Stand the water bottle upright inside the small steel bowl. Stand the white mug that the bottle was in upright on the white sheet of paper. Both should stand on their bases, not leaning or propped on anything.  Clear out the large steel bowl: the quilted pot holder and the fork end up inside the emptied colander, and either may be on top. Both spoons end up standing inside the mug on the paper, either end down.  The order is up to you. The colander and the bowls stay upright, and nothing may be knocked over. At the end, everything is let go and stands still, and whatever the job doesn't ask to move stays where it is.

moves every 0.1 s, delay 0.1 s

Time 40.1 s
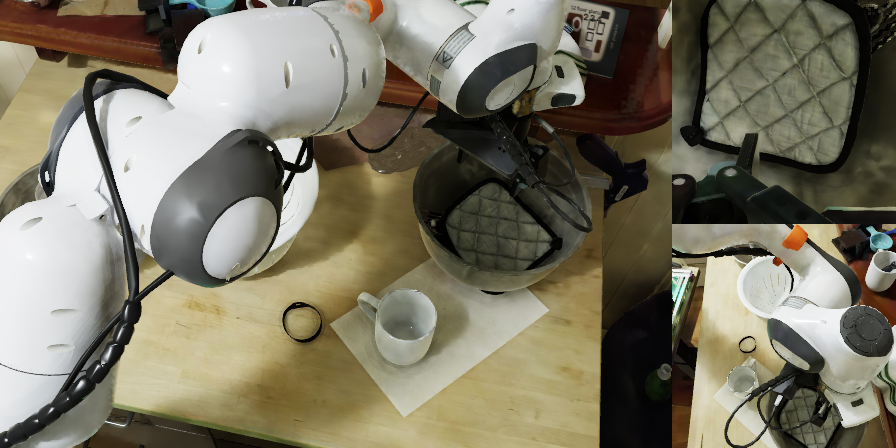C557 R553721417503600497426504567088e464620344

R502534499
R503545500
R504548501
R505547501
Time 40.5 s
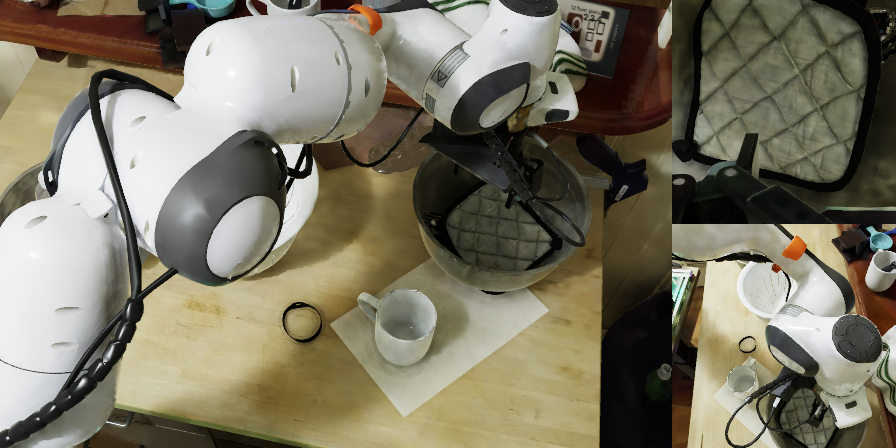C557 R553732416503600497426504567088e465622346

R505539502
R505532503
R505525504
R505521504
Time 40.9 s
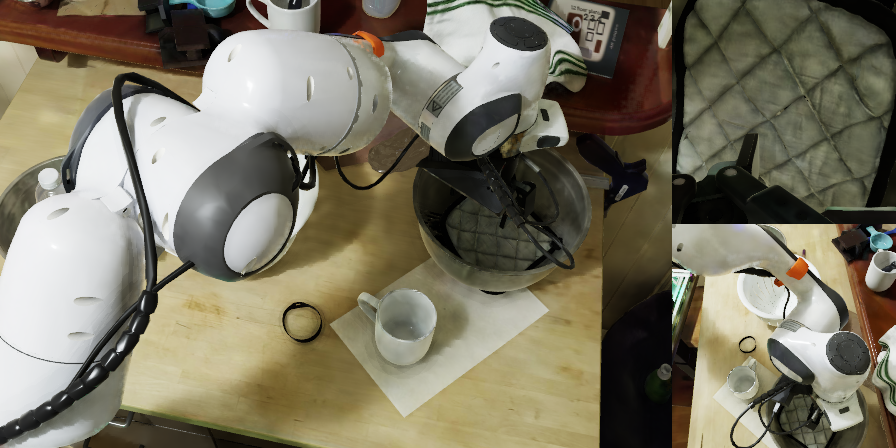C557 R553740416503600497426504567088e466625348

R505519503
R505518503
R505514503
R504511503
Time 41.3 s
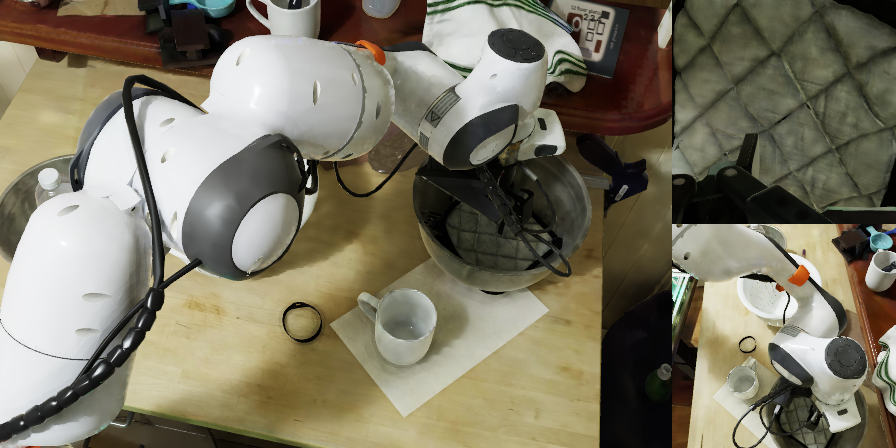C557 R553744416503600497426504567088e467627349

R504508503
R504506503
R506505501
R508505500
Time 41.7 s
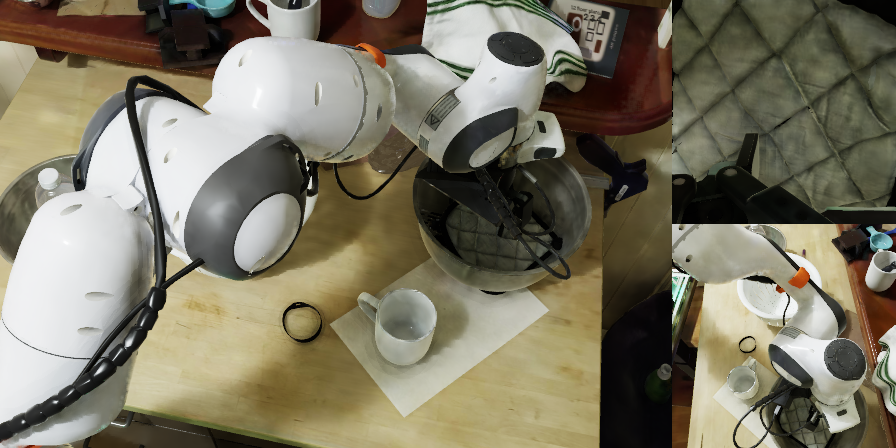C557 R553744415503600497426504567088e468627349

R509503498499499499500
R510501498
R510496498496498496500
R511490497494498493500
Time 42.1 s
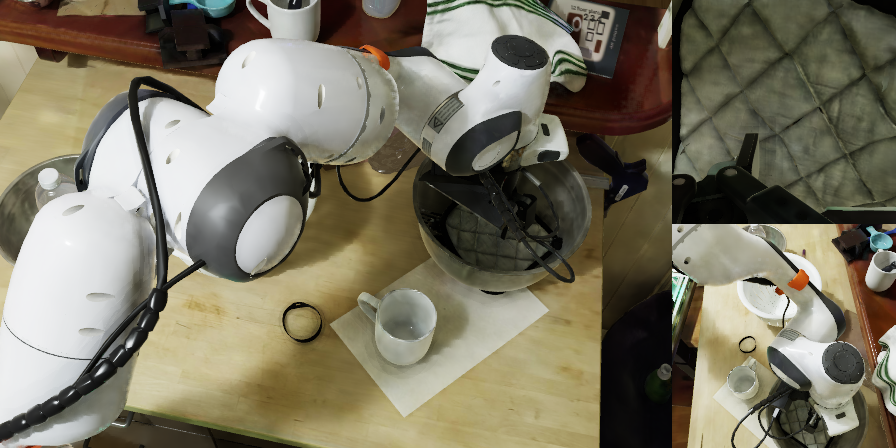C557 R555744414504600497425505566088e467627349

R512482495490497489500
R512475494488498485500
R511469494485499482500
R511465491484500481500
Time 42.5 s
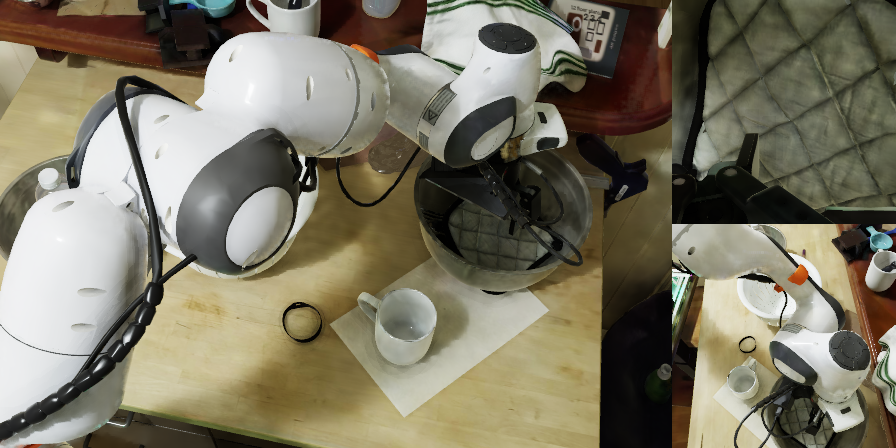C557 R557740414514598489424518562088e464627350

R511463488483500480500
R510463484483500480500
R510463481482500479500
R510463480482501479500
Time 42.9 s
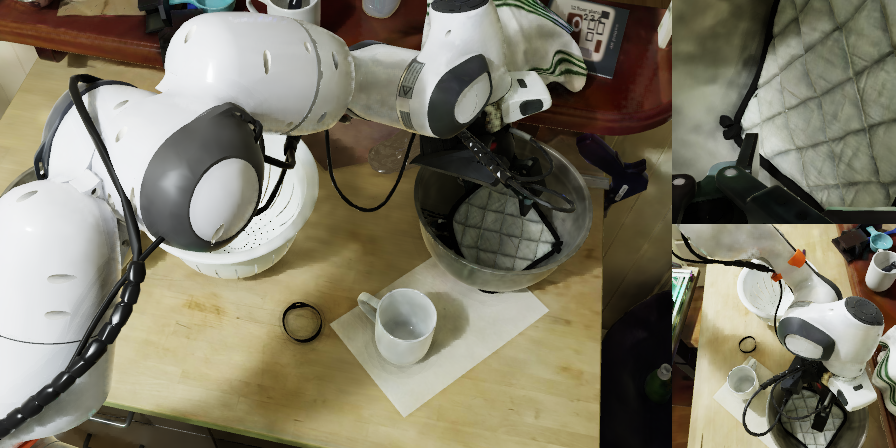C557 R561731413533591476427541555088e457626353

R509465480483501480500
R509467482485501481500
R507475486489502486500
R506483489493502490500
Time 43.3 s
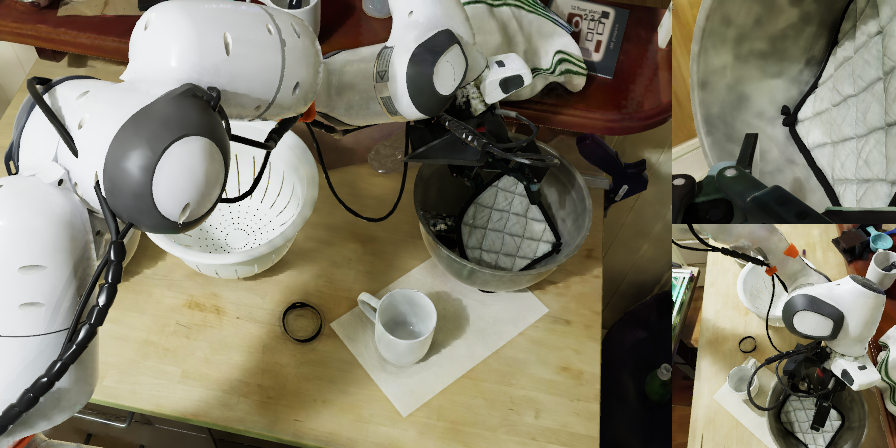C557 R562723409548580465434560546088e451625355

R505488492495503493500
R505490493496503495500
R502492496497503495484
R499494499497503495484
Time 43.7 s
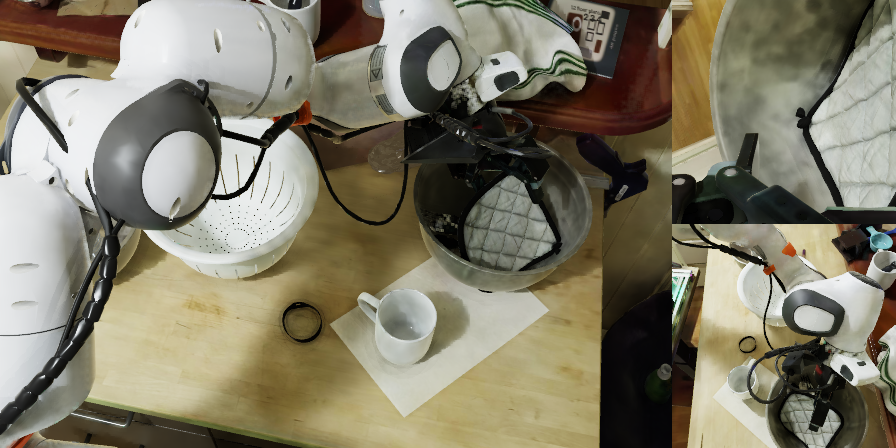C557 R563722408549579463436561546086e450625355

R496497503498502496470
R494499504498502496479
R494501505498501497468
R494501504498501497473
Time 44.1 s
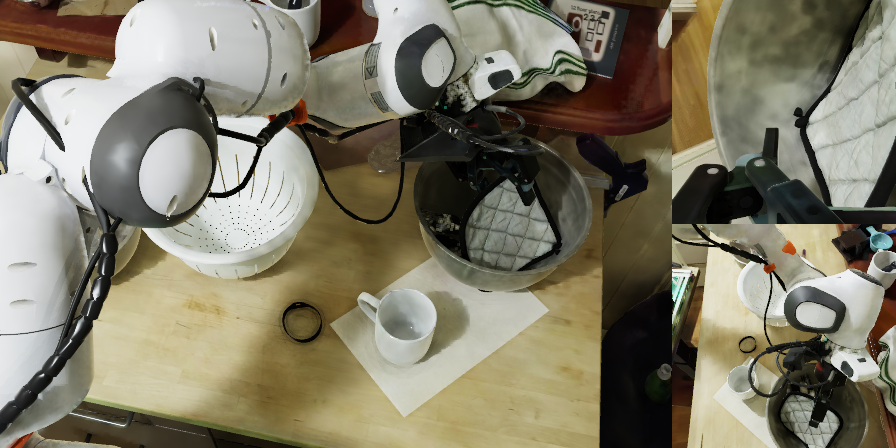C557 R561723409550579463436562546057e449625356

R495501504498502497466
R495501504498502497475
R494502505498502497468
R494502506498502497477
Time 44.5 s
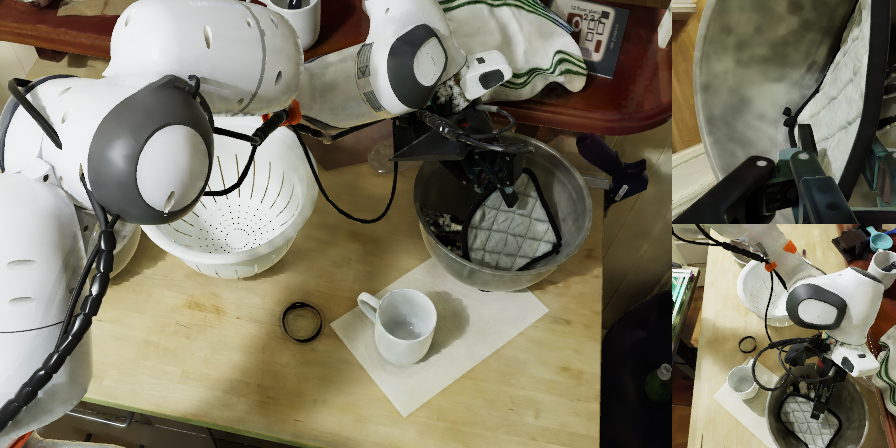C557 R559724410550578463437562546021e448626357

R494502506498502497479
R494502507499502497488
R496500505499501498494
R498499503499501498495
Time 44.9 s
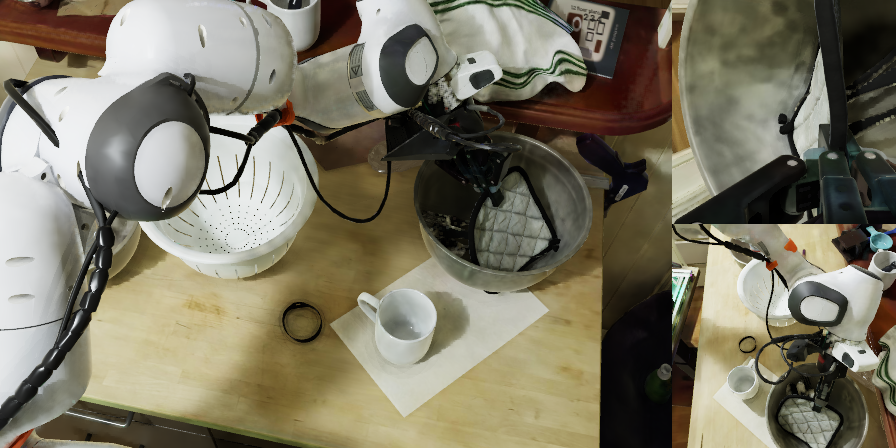C557 R557726412551578462437563546005e447626357

R500498502499501498495
R500498502499502498495
R500498502
R500498502
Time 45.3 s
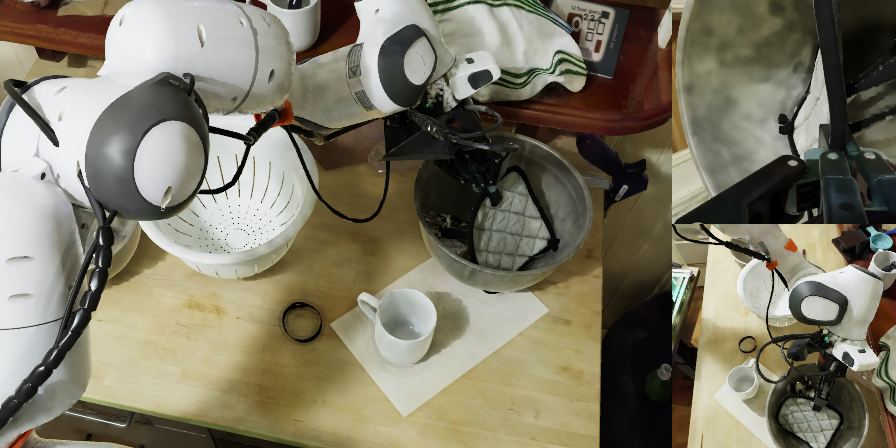C557 R556726412551578462437563546005e447626357

R500498502
R501498502
R501498502
R502498502
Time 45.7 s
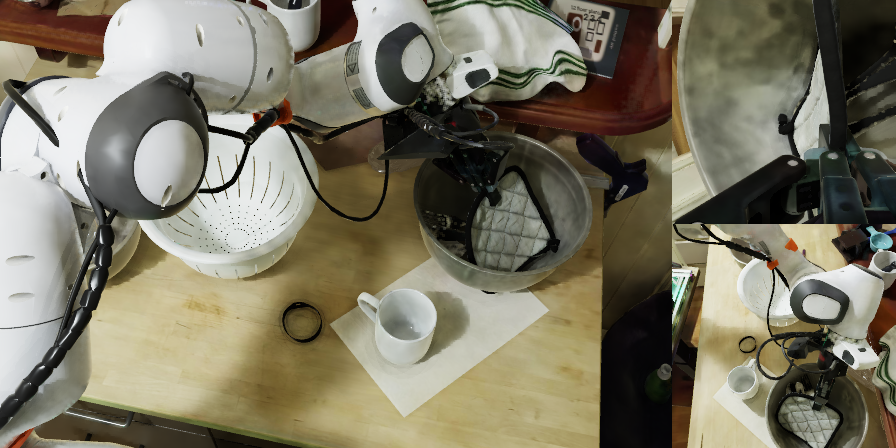C557 R556726412551577461439564546005e447627358

R502498502
R501499501
hold
hold
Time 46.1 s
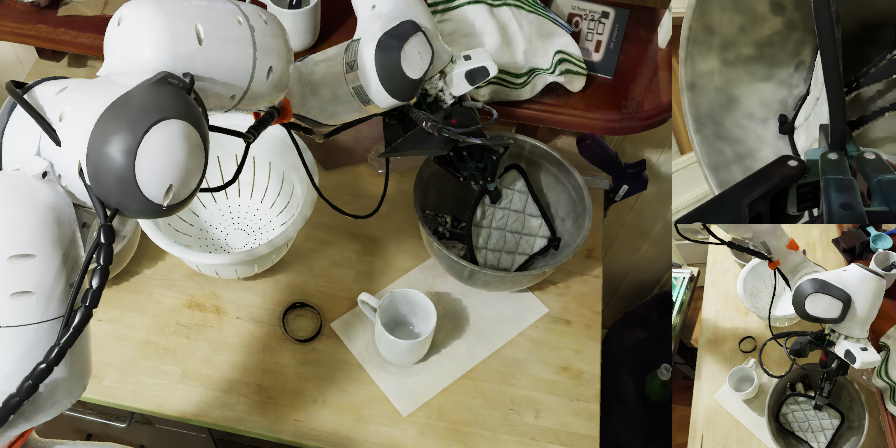C557 R556725413551576461439565546005e447627358

R499489499
R498478499
R494456499
R490437499
R485419498
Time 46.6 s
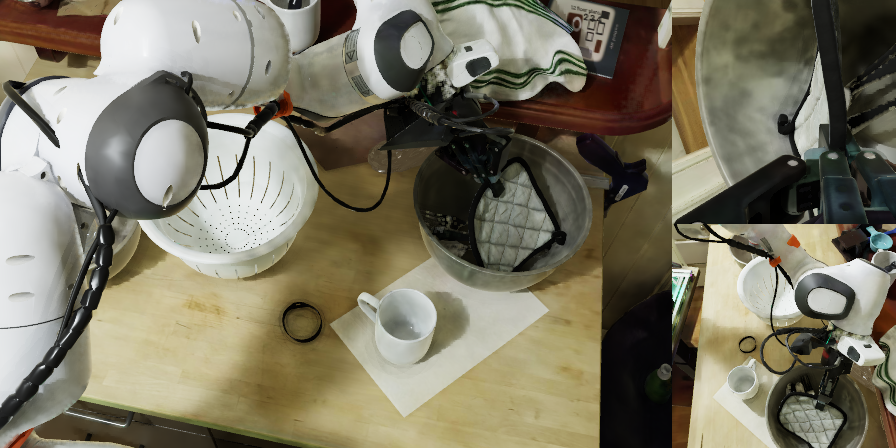C557 R556715414553575460441566546005e446624355

R481410497501498502495
R473414496501497504495
R466424495501496505495
R449446495501495506495
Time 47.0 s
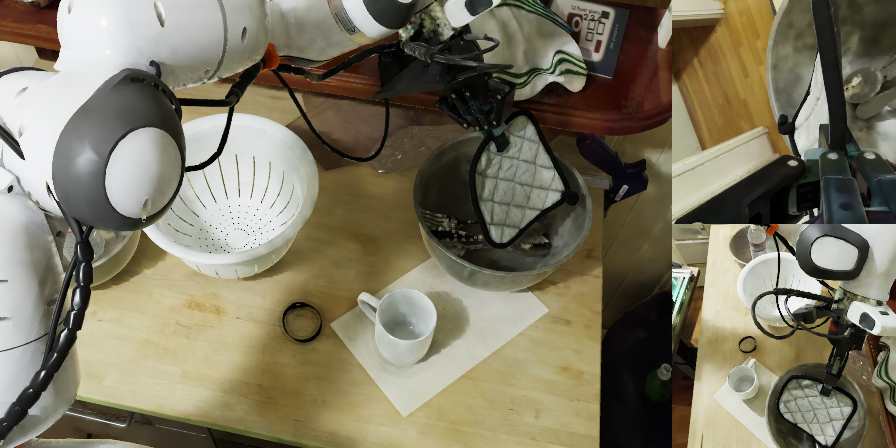C557 R552691414553575460442566548005e443616348

R435465496501493506495
R419483496501492507495
R409496494502492508495
R403502493503493508495
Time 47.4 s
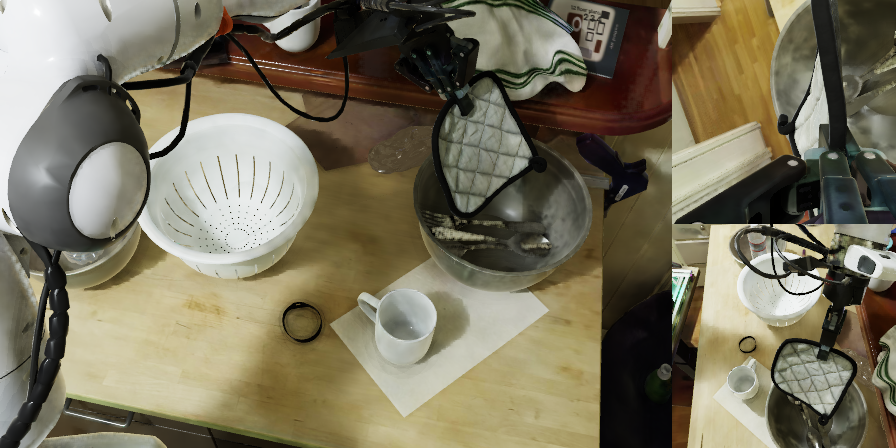C557 R533680416552577463438564545005e438608339

R401503491504493508495
R402502490504493508495
R403501489504492508495
R404501489504492508495
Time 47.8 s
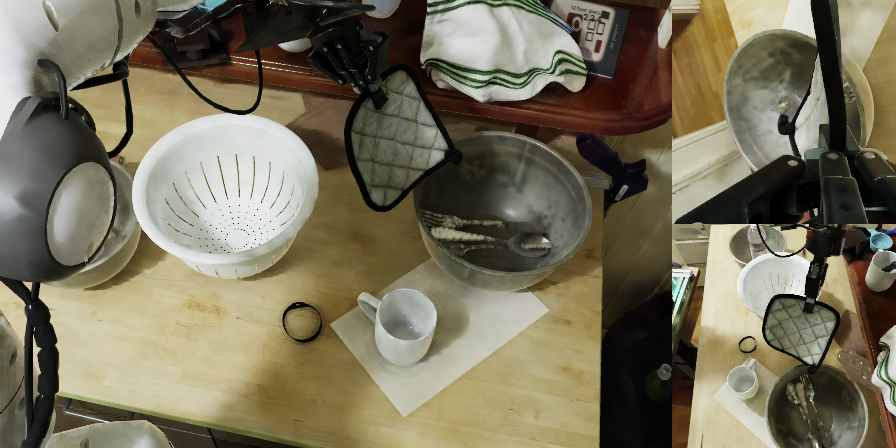C557 R505679417551580467433560543005e434602328

R406501489504493508495
R407502489504493508495
R408502490504493508495
R415511490503494508495
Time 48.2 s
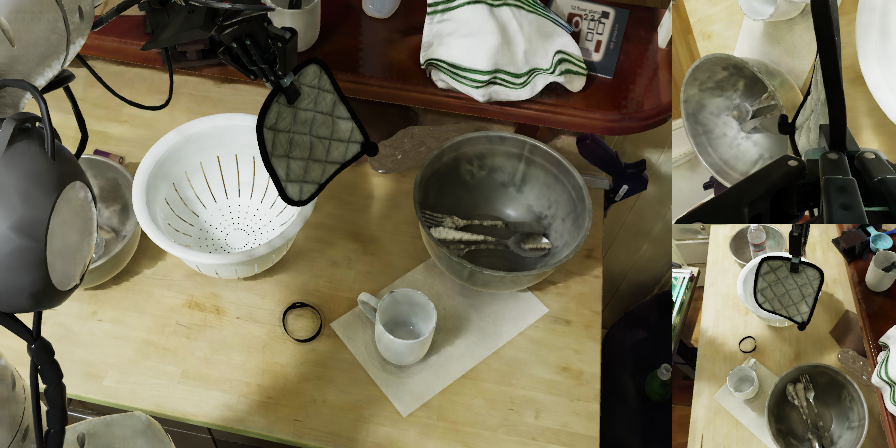C557 R478677418550583473428556540005e432599319

R422519490503495508495
R439530489502497507495
R452537489501499506495
R466536491500499506495
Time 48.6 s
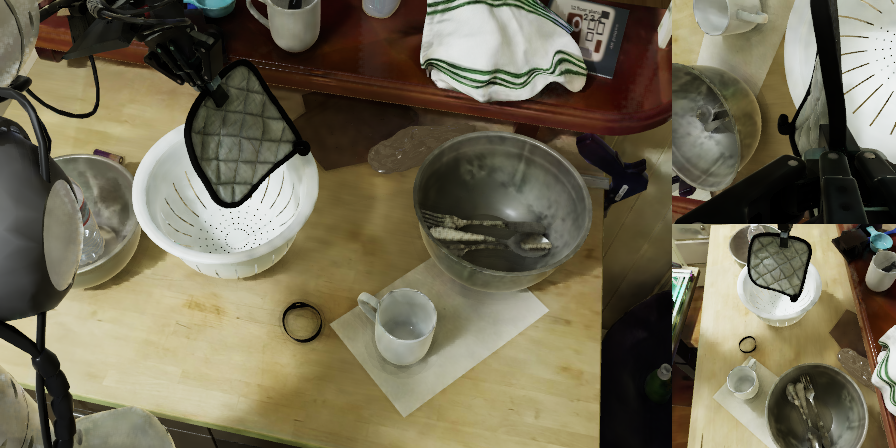C557 R458682417549584476425554539005e431598316

R475533493501499506495
R483525496501499505495
R487519497501500505495
R488514498501500505495
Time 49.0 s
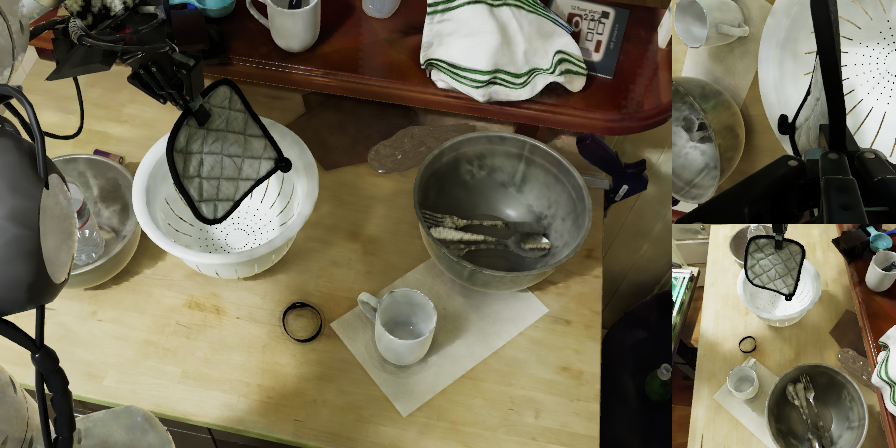C557 R455687416549584476425554539005e430598316

R489512499501499505495
R489512499501499505495
R489512499501499505495
R491510498501499504495
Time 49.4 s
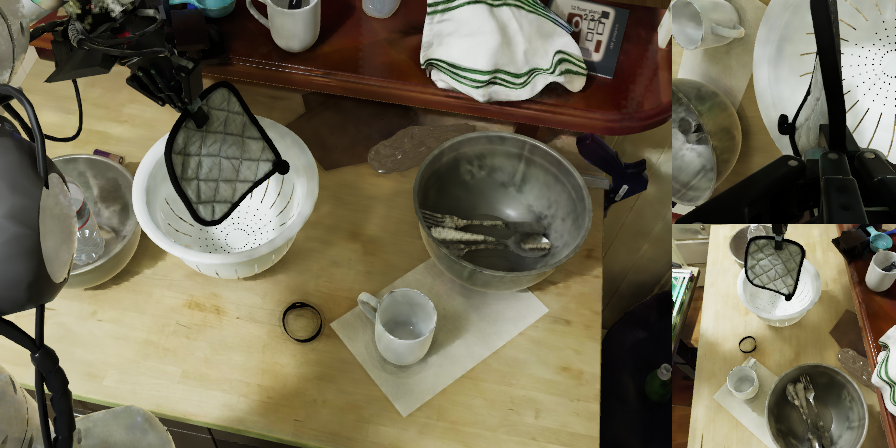C557 R454688416547585477424553539005e430598316

R495506498500499503495
R498502498
hold
R501498499
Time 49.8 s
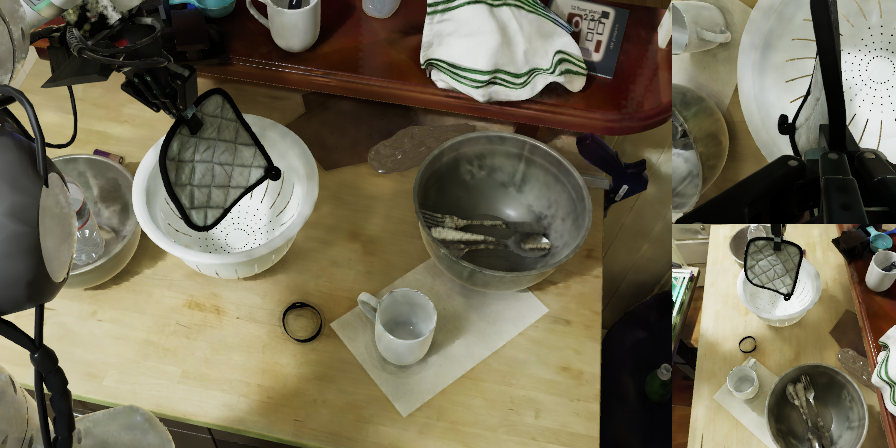C557 R452690416546586477423551539005e430598316

R501498499
R501498499
R500498499
hold
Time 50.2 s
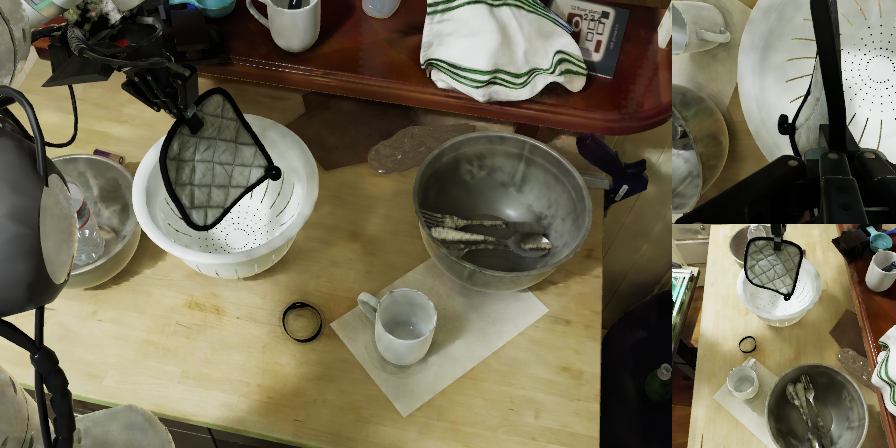C557 R453690416545586477423551539005e430598316

hold
hold
hold
hold
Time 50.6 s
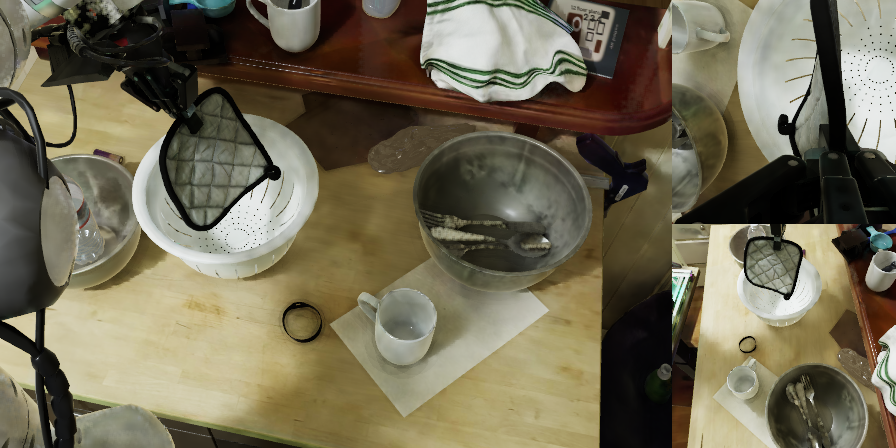C557 R453690415545586477423550538005e430598316

hold
R502512501
R503525503
R505544506
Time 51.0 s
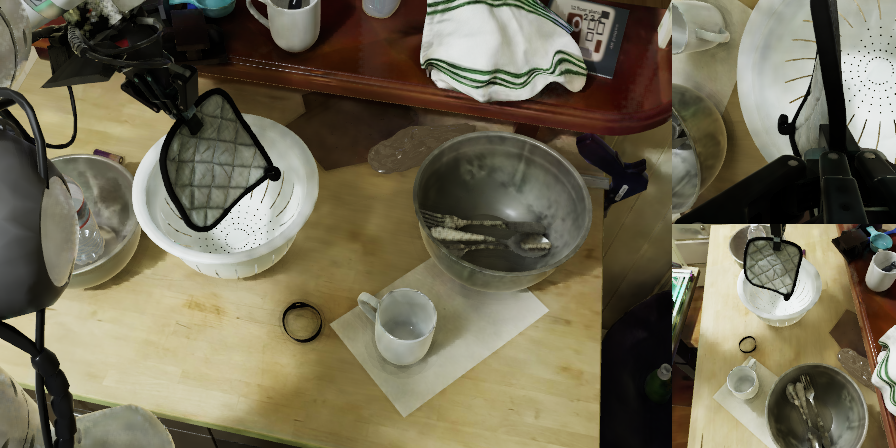C557 R453693415544587478422550538005e430598317

R506559509
R508566511
R509568512500502498495
R508559511500503498495
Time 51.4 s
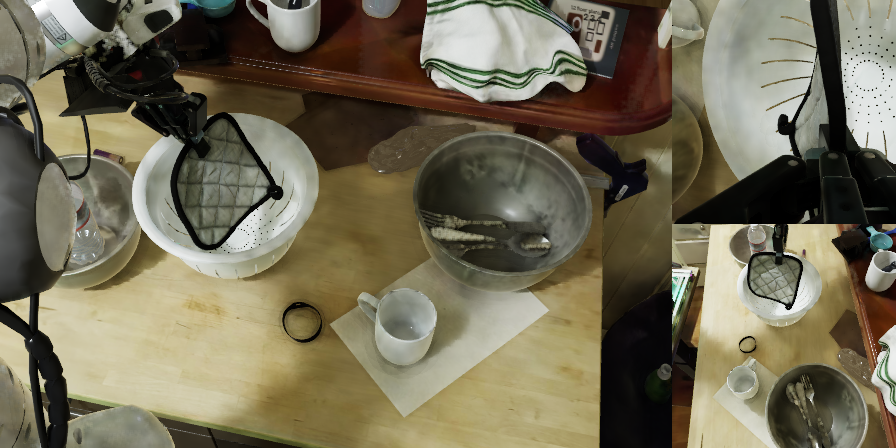C557 R454708417544587478421549536005e428599321

R507549509500504498495
R505536508501504498495
R504528507501504498495
R503518506501503498495
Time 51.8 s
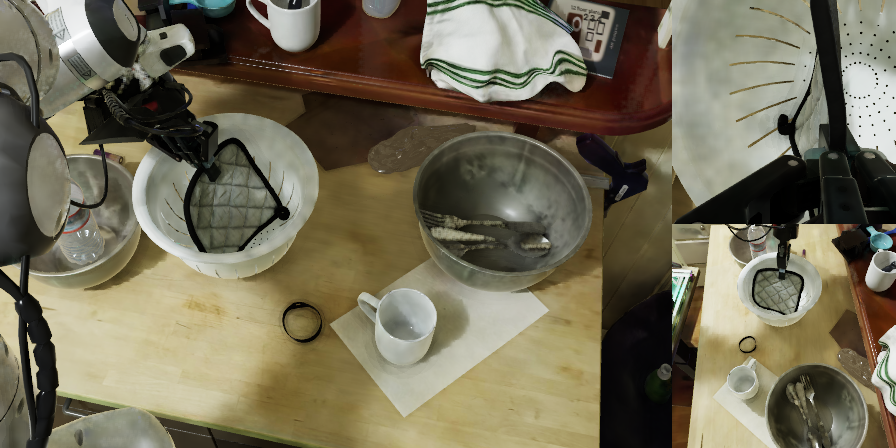C557 R455720418544587478421550536005e426602328

R503511504501503498495
R502507504501503499495
R502505504501503499495
R502505503501503499495
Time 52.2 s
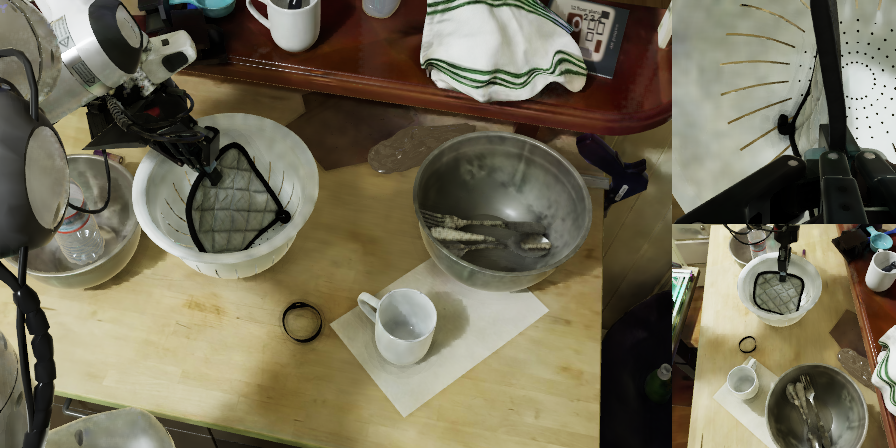C557 R455722418544587478421550536005e425603329

R503505503501503499495
R502505503501503499514
R501504503501502499507
R500503503500501499507
R499501503
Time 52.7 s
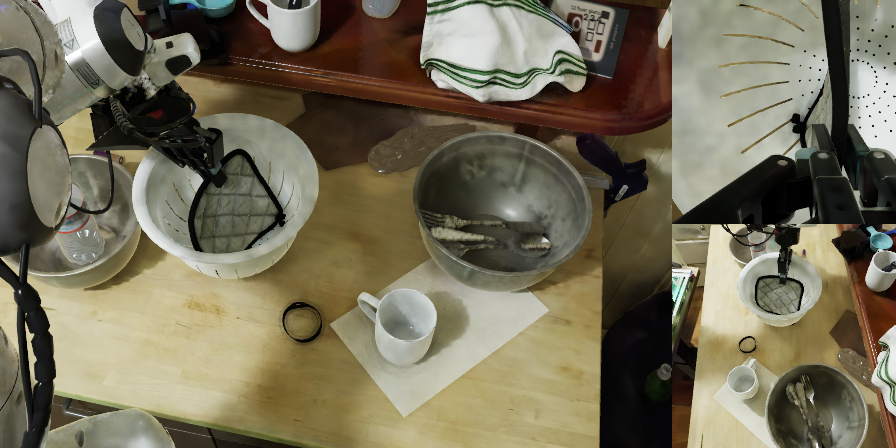C557 R455723418544587477422550539011e425603330

R500499503
R500498502
R501498500
R501498499
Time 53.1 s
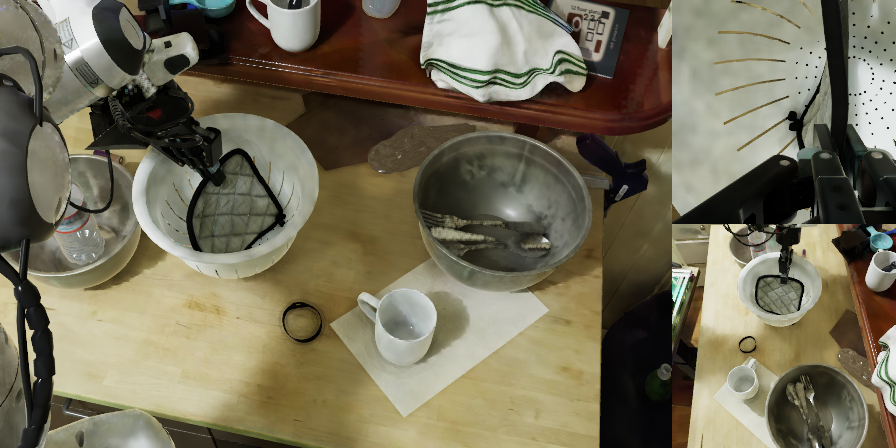C557 R455723419545587478422550539011e425603331

R501499498
R501499498
R500499498
R500498498500500500512
R499497499500500500512
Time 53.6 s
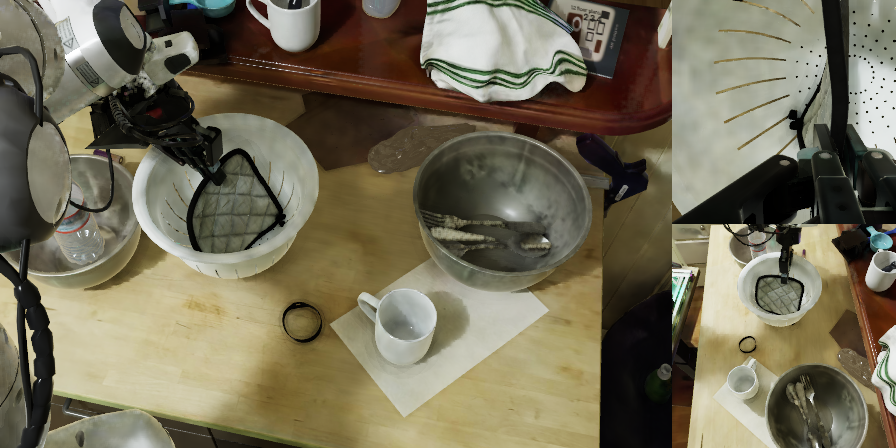C557 R455723419545587478422550539013e425603331

R499496499500500500522
R498495499500500500514
R498496499500500500512
R498497499
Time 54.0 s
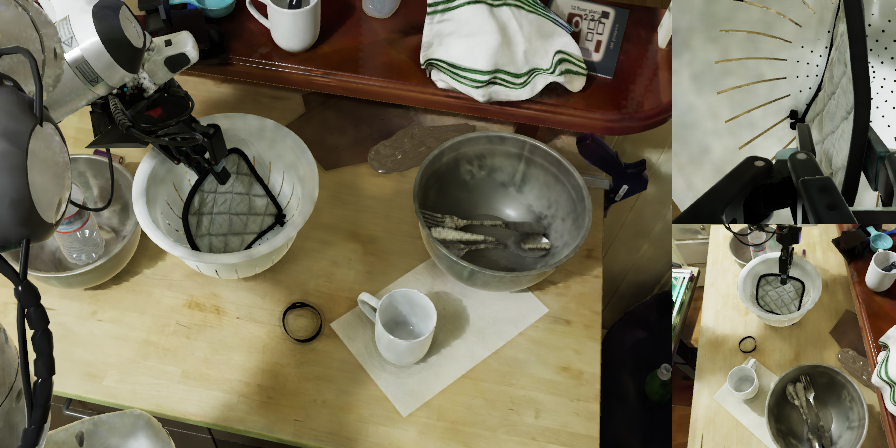C557 R455723420545587477423550539036e425603331

R499497499
R499497499
R499497499
R499498499
R499498498
R499498498
R499498498
R499498498
hold
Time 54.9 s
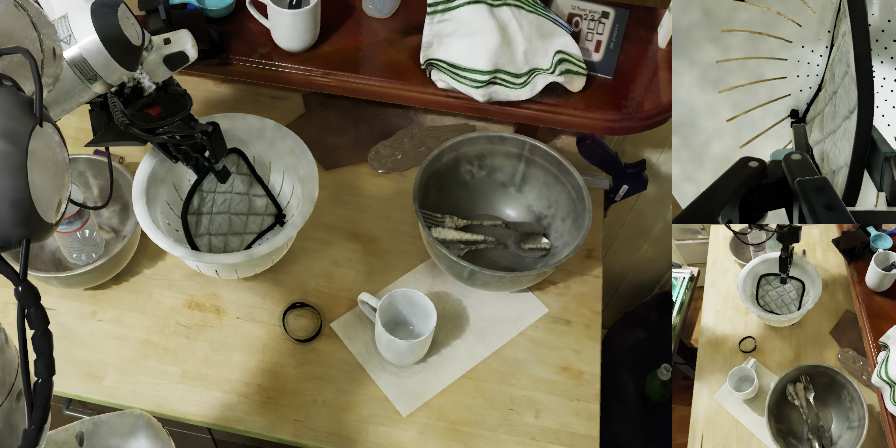C557 R455722420545586477423550539036e425603331

hold
hold
R500501499
R500502498
